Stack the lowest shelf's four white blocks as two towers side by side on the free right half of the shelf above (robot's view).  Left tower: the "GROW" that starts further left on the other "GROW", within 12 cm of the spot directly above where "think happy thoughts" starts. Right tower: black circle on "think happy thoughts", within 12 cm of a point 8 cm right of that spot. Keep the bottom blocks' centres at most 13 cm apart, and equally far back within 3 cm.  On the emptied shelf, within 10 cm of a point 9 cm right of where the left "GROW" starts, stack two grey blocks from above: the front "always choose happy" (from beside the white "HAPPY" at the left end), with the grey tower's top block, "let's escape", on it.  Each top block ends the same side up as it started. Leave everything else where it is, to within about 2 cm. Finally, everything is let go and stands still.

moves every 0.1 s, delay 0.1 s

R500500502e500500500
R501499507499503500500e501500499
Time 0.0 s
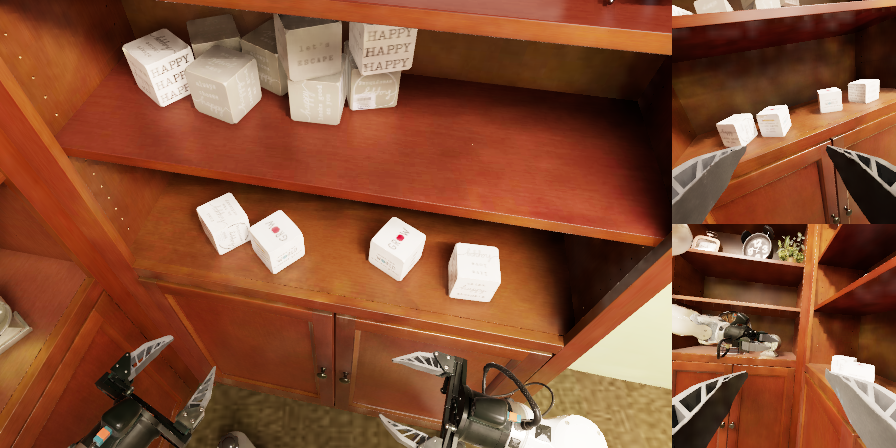C553 R514661299405482525527490596084e571655206 L445661311549513586584520449084e422628180

R502498514497506500500e502499498
R503499519495509500500e503498497
R505500524494512501500e503498497
R507501527493514500500e504497496
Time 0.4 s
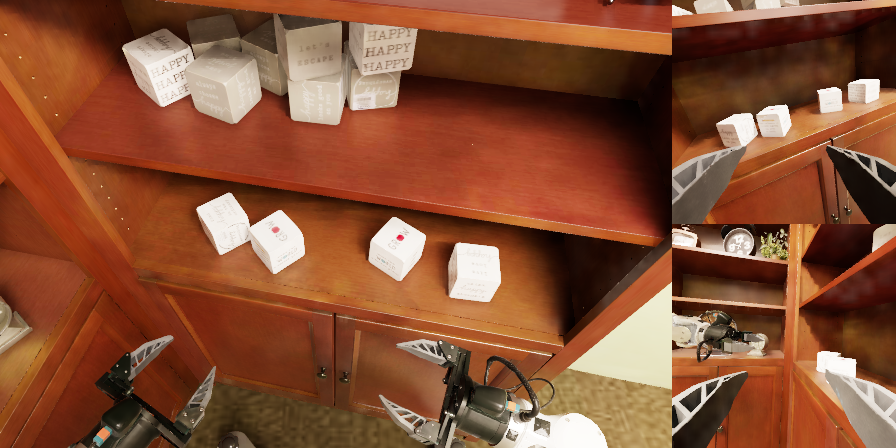C553 R516660306408483536538495593084e572655205 L445661311549513586584520449084e422628180

R510503531492515499500e505497497
R513504533492517499500e505497497
R517507534491519498500e505496496
R520510532491520497500e506496495
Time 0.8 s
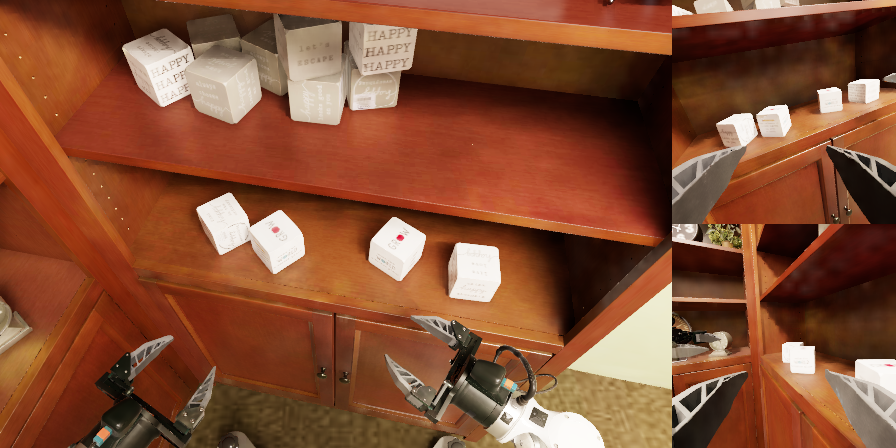C553 R522663322423491563562506578084e574653204 L445661311549513586584520449084e422628180

R524511530491520497500e506496496
R527513526491520496500e506496496
R530514523492521495500e506496496
R531514519493520494500e506496496
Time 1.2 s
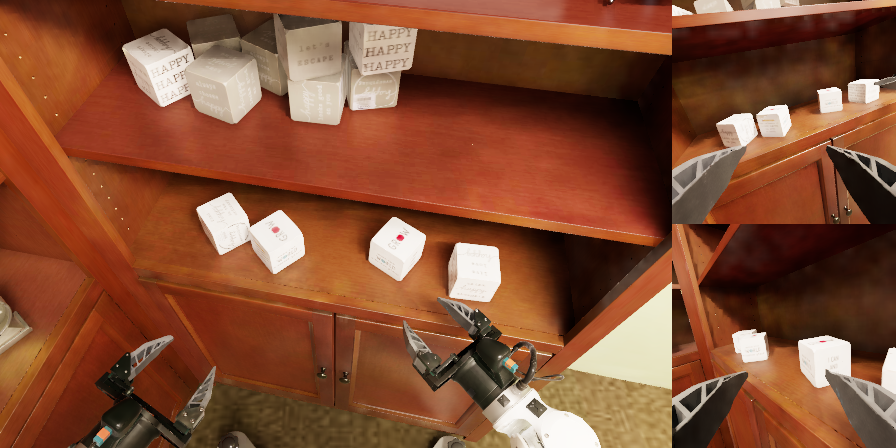C553 R533667333443503582582511557084e576652202 L445661311549513586584520449084e422628180

R532513515493519494500e505496497
R533511511494518494500e505496497
R531510507495517494500e505496497
R528508504495515494500e504497497
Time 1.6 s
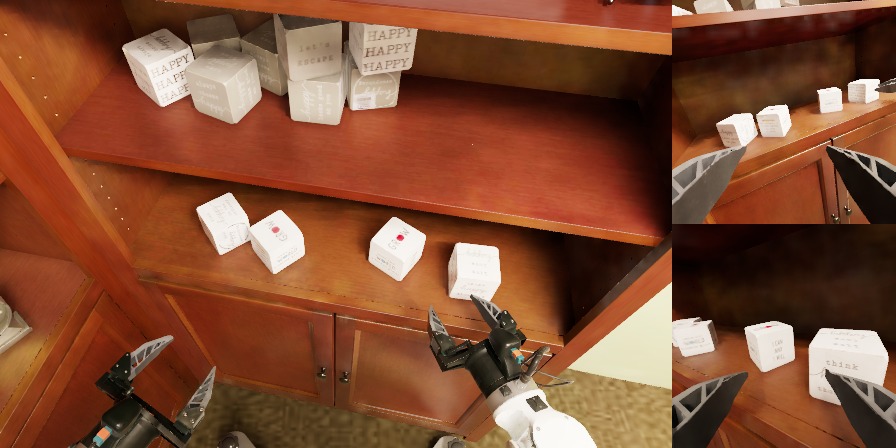C553 R547673339469515594595507530084e578650201 L445661311549513586584520449084e422628180

R524506501496513495500e503497497
R521503500497510495500e503497498
R514503498498507496500e503498498
R508501499499504498500e502499499
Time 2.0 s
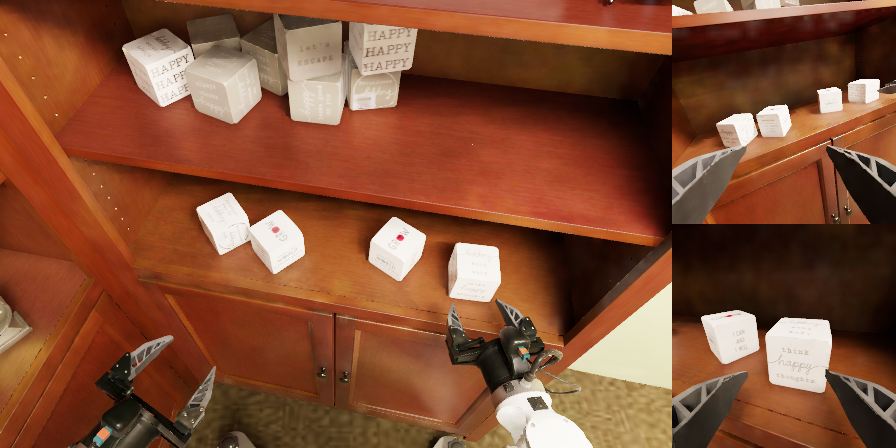C553 R557675339488522597599501513084e579649200 L445661311549513586584520449084e422628180

R502501499e501499499
hold
hold
hold
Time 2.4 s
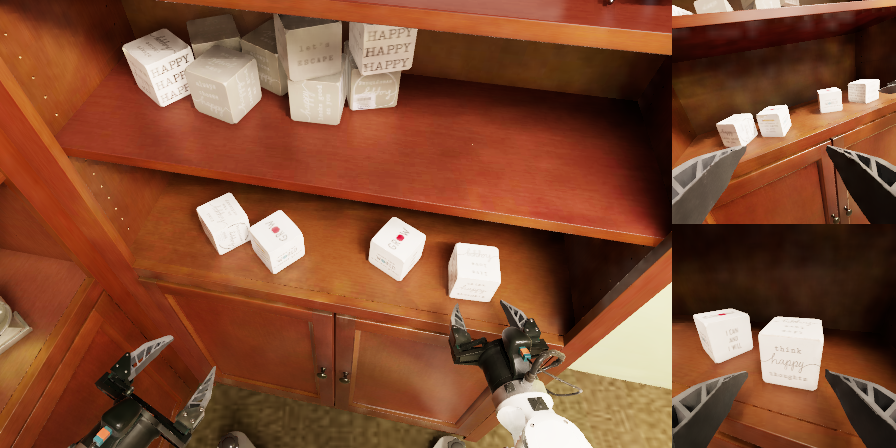C553 R559676339490523597599500510084e579650201 L445661311549513586584520449084e422628180

hold
R501500512500505500500
R502501525500510500500
R500500532501511501500
R500501530501509501500
R500501520501506500500
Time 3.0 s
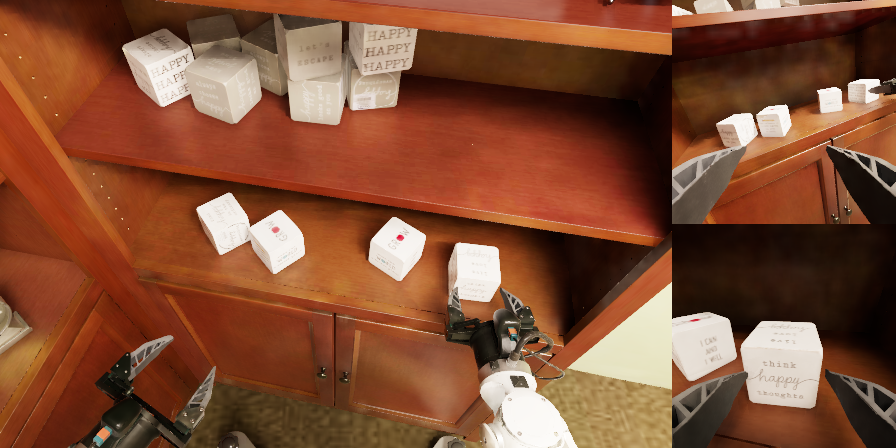C553 R560676348503523597600500497084e573655208 L445661311549513586584520449084e422628180

R500501516500505500500
R500502515500505500500
R500500515501504500500
R500501512500503501500
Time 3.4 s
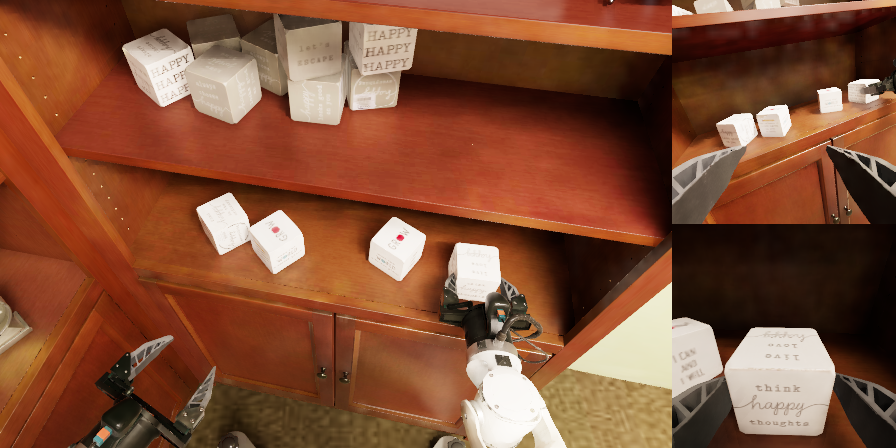C553 R561677355510523597599500490084e569659215 L445661311549513586584520449084e422628180

R500501510500503501500
R499500506
R499500502500500500475
R499500501500500500475
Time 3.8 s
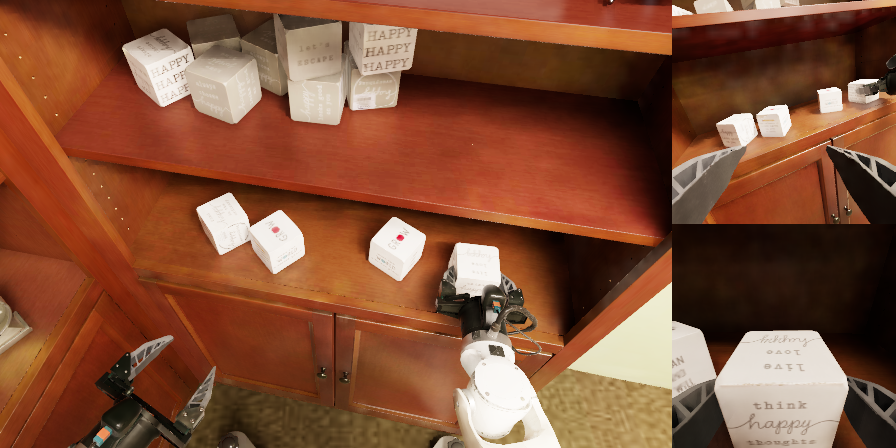C553 R561677358513523596599500486080e566660218 L445661311549513586584520449084e422628180

R499500501500500500485
R500500501500500500485
R500500501500500500485
R499494500
R499488499
R499489499
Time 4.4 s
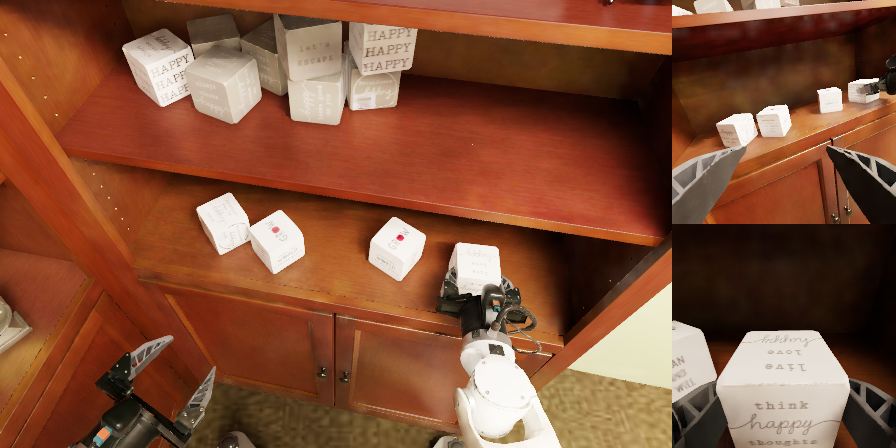C553 R561676358513524596599500487075e566660218 L445661311549513586584520449084e422628180

R500494500
hold
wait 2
R500494488501498500490
R500489476501495500490
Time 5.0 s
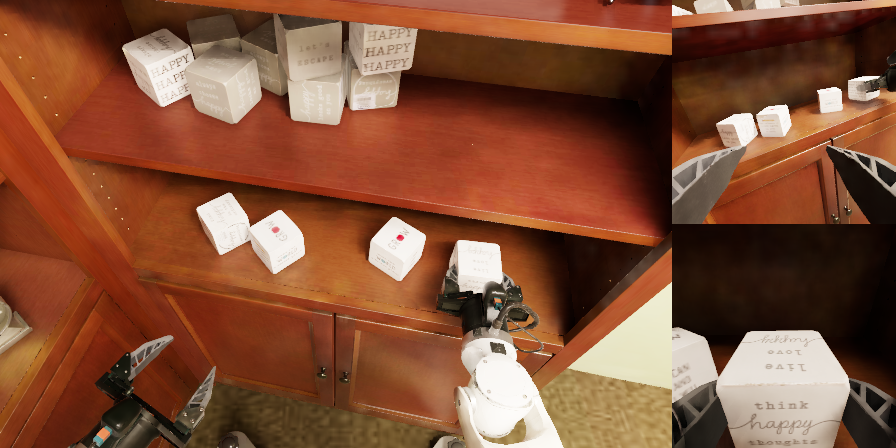C553 R561674357513523597599500487075e567659216 L445661311549513586584520449084e422628180

R503482468500491499490
R505475465500488499490
R507467462501485500490
R508464460501483500490
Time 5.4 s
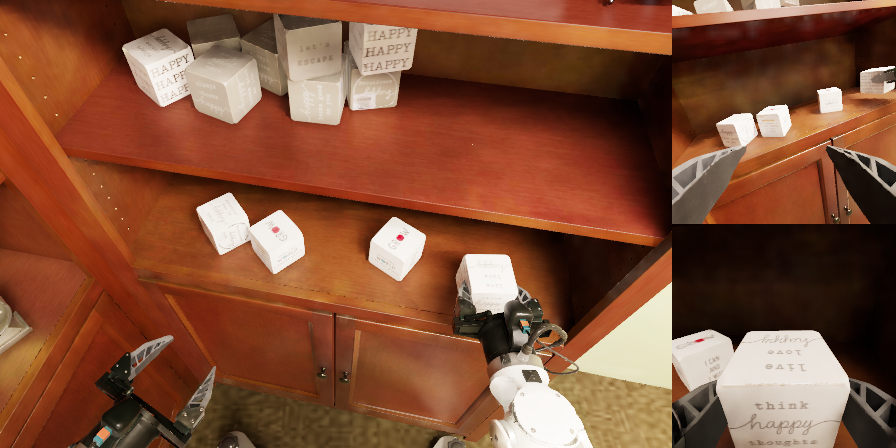C553 R561666344498522597600501502075e576652204 L445661311549513586584520449084e422628180

R511460461501483499490
R510459463500483498490
R510455467501483498490
R510453470501484498490
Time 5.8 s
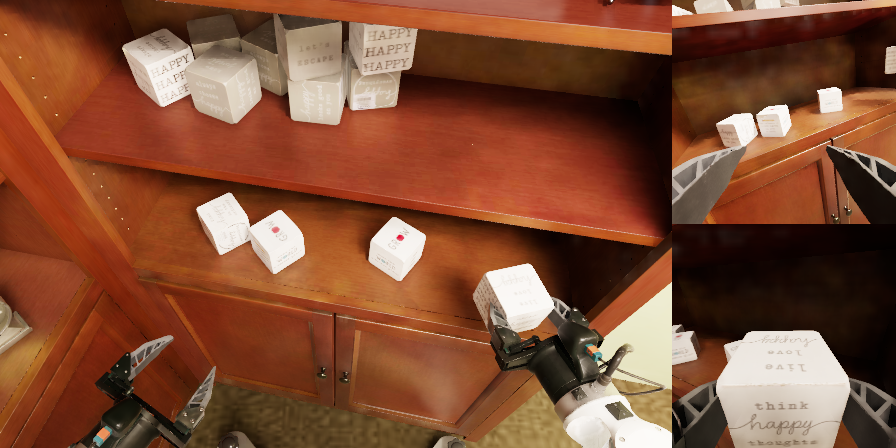C553 R564647327470521593595501530075e589636189 L445661311549513586584520449084e422628180

R510451476500486499490
R509448481500487499490
R507445487501489498490
R505444491502491498490
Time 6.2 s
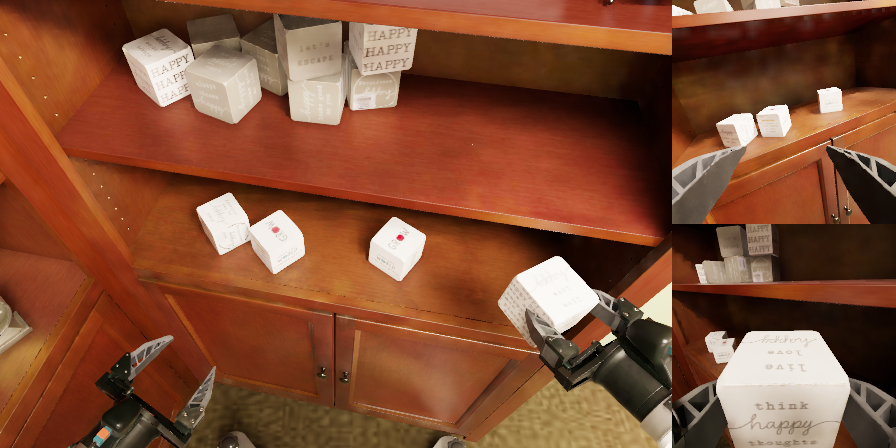C553 R567627318453523585588502548075e595628188 L445661311549513586584520449084e422628180

R501441496502493499490
R499441500501495499490
R495444510502499499490
R493447518502503499490
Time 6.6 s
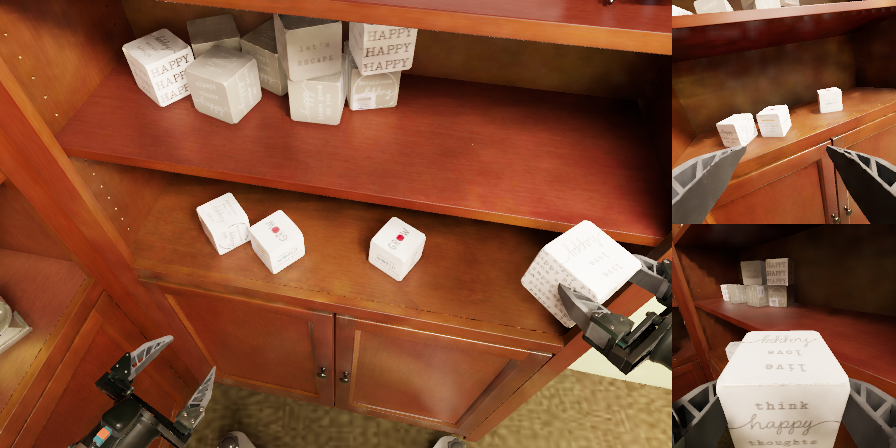C553 R566607318447523582584502554075e602627195 L445661311549513586584520449084e422628180

R491467526501505499490
R493484533502507499490e525478529
R493496535500509500490e524472525
R496500520499505499490
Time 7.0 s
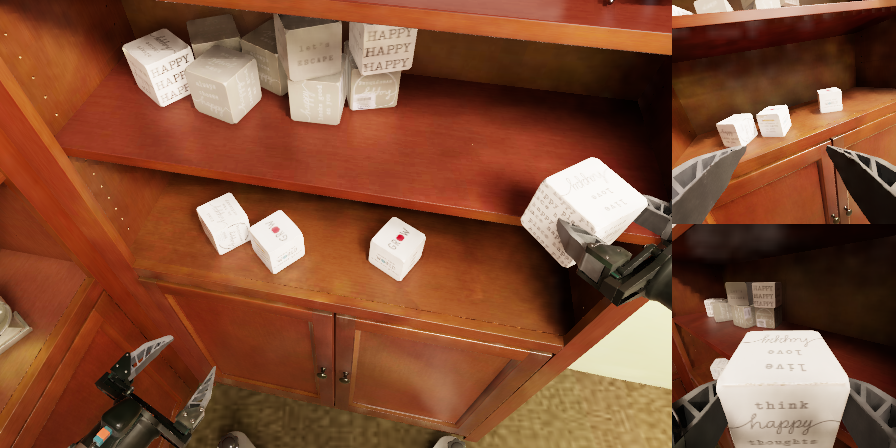C553 R564595329455521587589500546075e613622210 L445661311549513586584520449084e422628180

R499502520499505499490
R505502531500509500490
R504503536499510500490
R505504536499509500490
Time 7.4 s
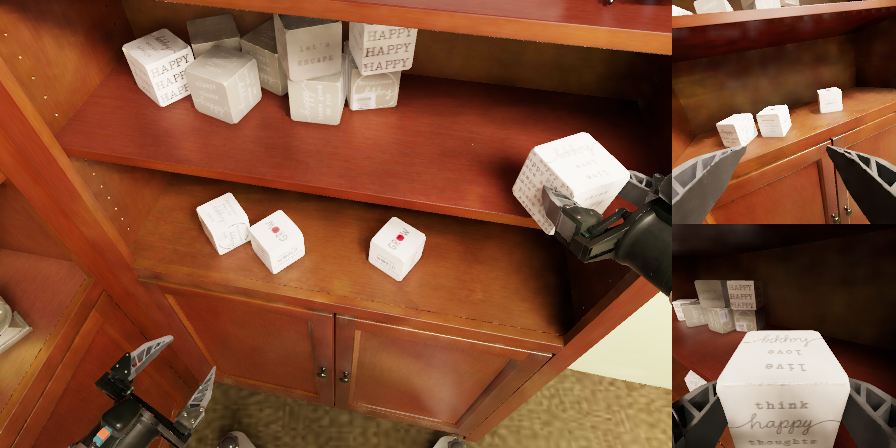C553 R564596340466522591594500535075e619613218 L445661311549513586584520449084e422628180

R505503533500508500490
R505503527500507500490
R502503522500504500490
R500502519
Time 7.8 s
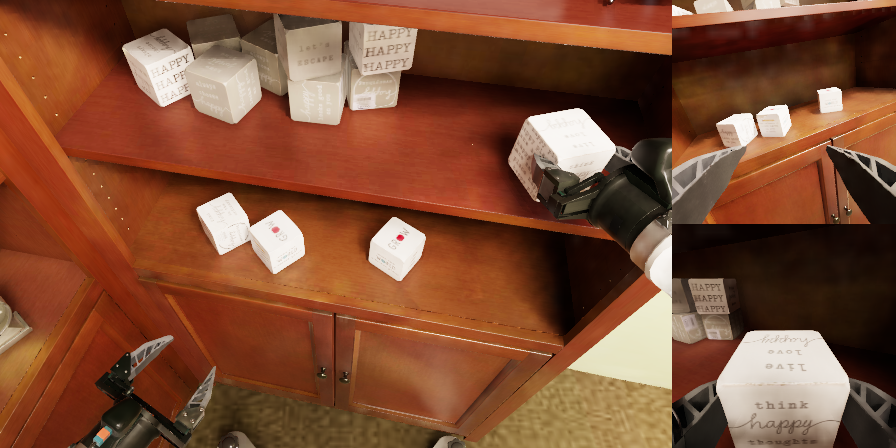C553 R566597353475522594597500525075e623601228 L445661311549513586584520449084e422628180

R500503516499501499490
R500503513
R500501507
R501504503
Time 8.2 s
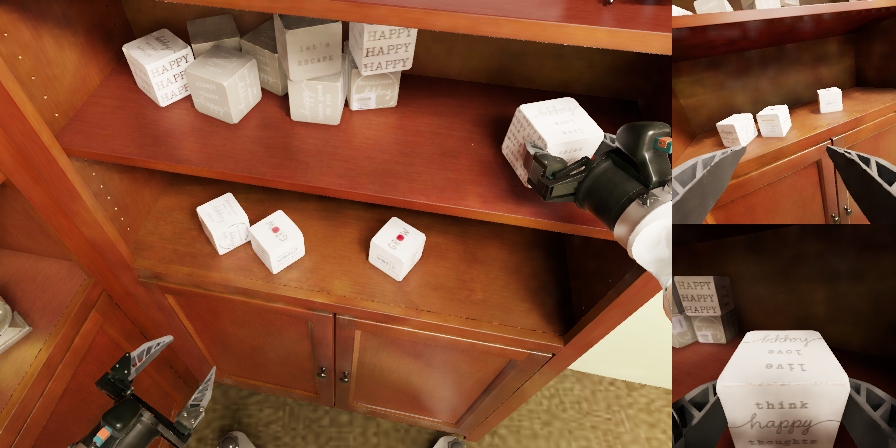C553 R565597358476523594597499524075e624595233 L445661311549513586584520449084e422628180

R501506502
R501507502
R501506501
R502505501
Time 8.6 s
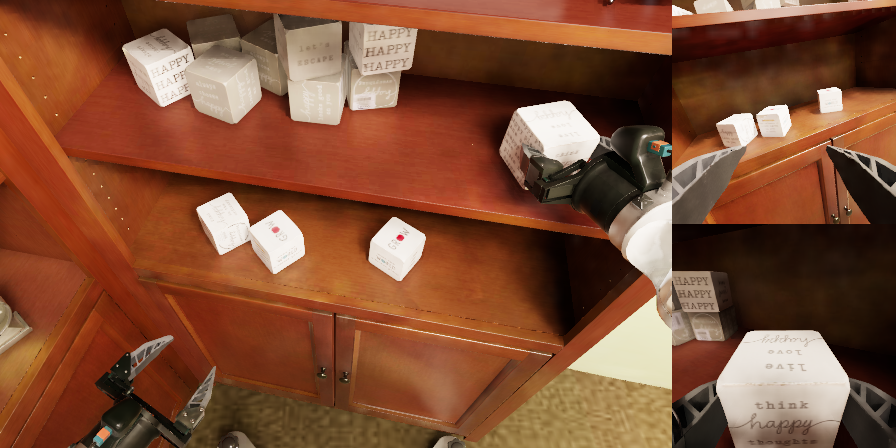C553 R565599359477523595597499524075e624594233 L445661311549513586584520449084e422628180

R501505501
R501505501
R501504501
hold
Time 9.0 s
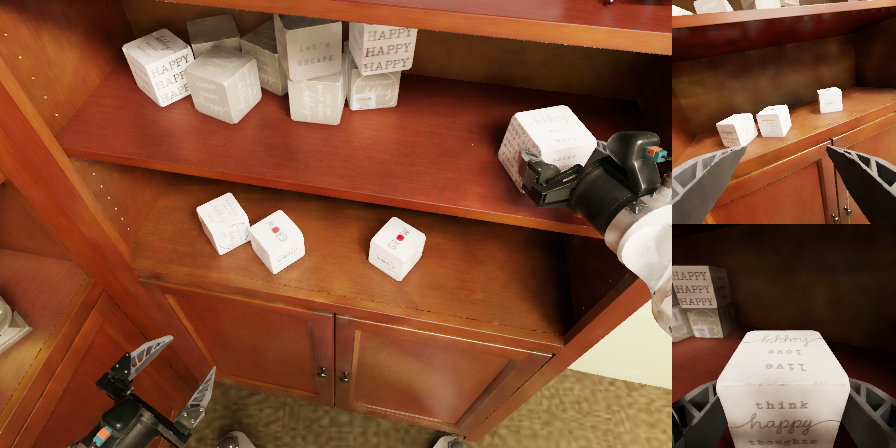C553 R565601359477523594597499524075e624594233 L445661311549513586584520449084e422628180

hold
hold
hold
R501500501500501501514
R501500500500501501509
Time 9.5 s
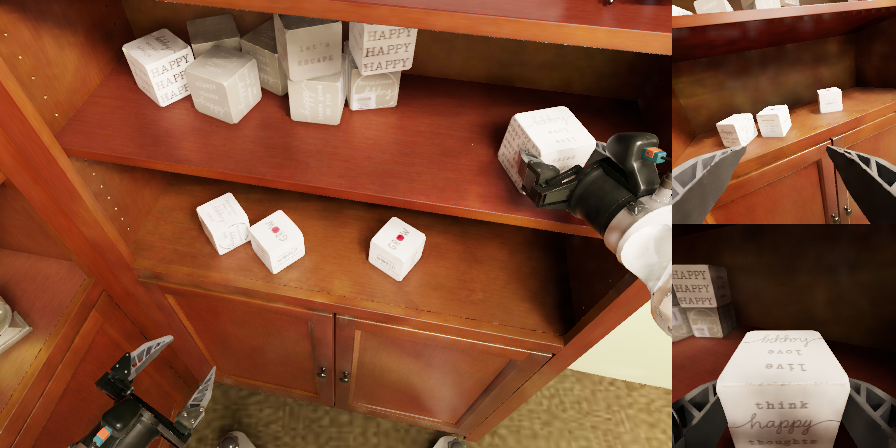C553 R565601359477522595597500524076e624594233 L445661311549513586584520449084e422628180

R500500500500500500507
hold
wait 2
R503500489 L511502507499501499500
R505500479 L522504514
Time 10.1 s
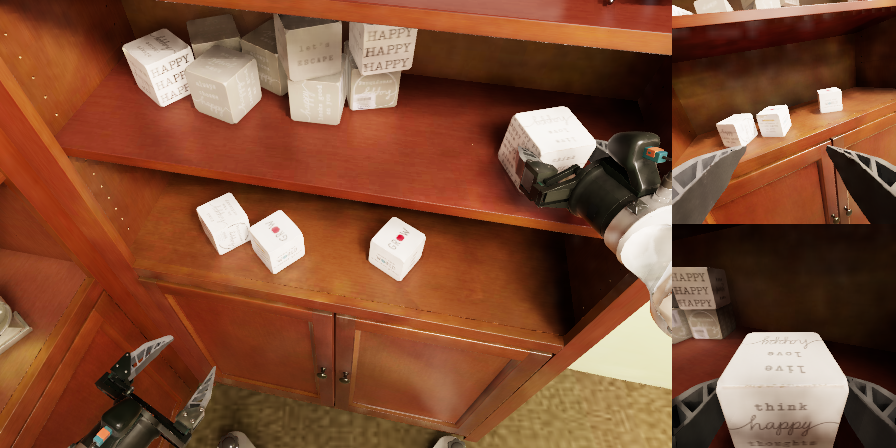C553 R566602358477523595597500524082e623596232 L446662312549513586584519449084e422629181

R505496472 L529504519499502499500
R504495468501499500500 L531504520498502498500
R503494475 L525502516
R500494475501495501500 L526502516499502498500
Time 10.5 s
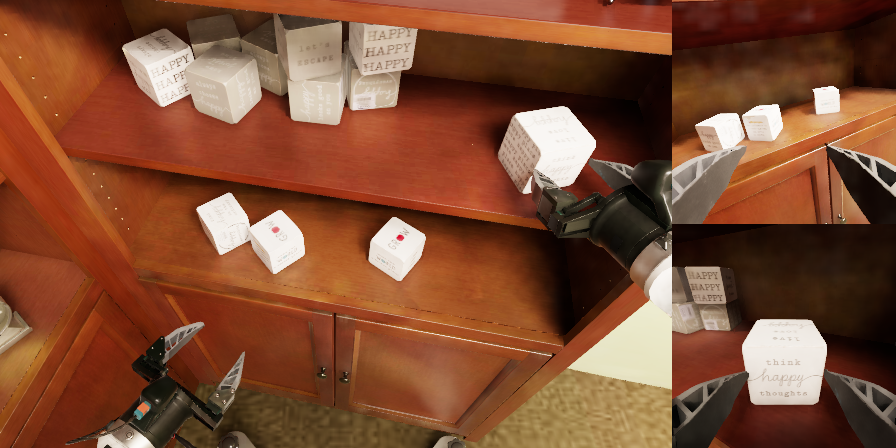C553 R568601346476523595597500524082e620610220 L457664319551515585583517447084e422636188

R497494471501490501500 L528505518498502498500
R498493469501490501500 L531505520498502498500
R504494468501492501500 L532505520498502498500
R509495466502492501500 L532505521498502498500
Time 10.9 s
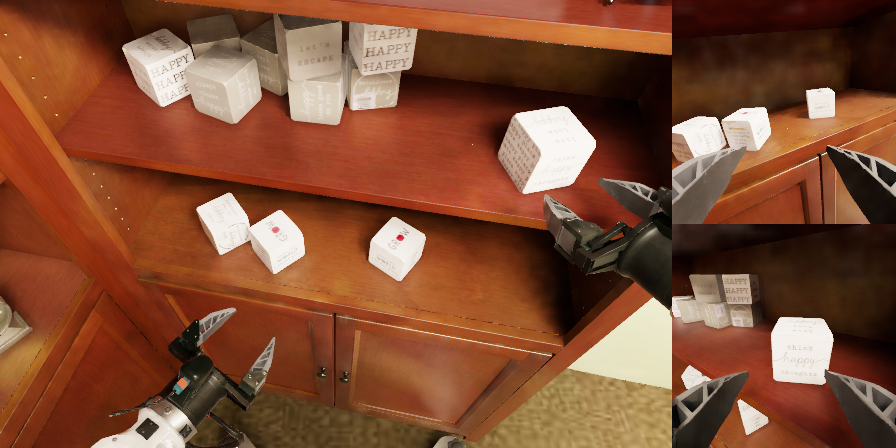C553 R566599335464522591593500537082e615618212 L467666326553516583582513445084e423642194

R513496466502493501500 L531505521498502499500
R509498480501496501500 L519503513
R511500481 L520503512499501499500
R513501472502499501500 L525506517498501499500
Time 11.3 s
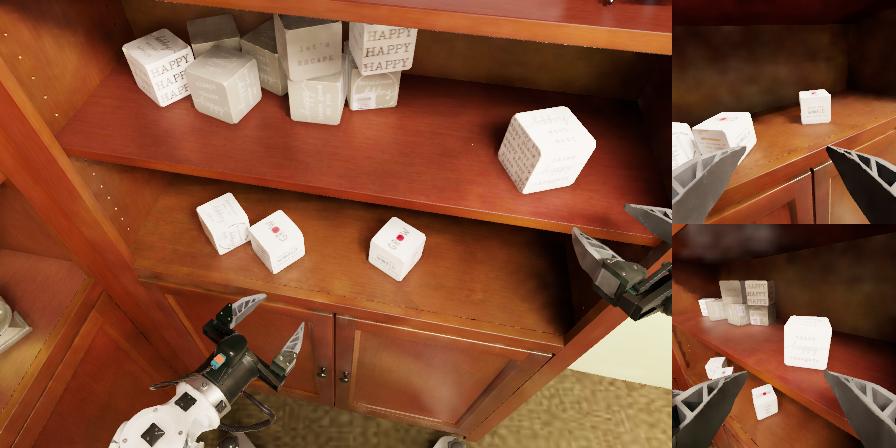C553 R570598323455520587589500546082e606625200 L478668333555518581581511443084e426650204

R516500467 L532505520498502498500
R510500480 L519503513
R504500494 L519503512498501499500
L525506517498501499500
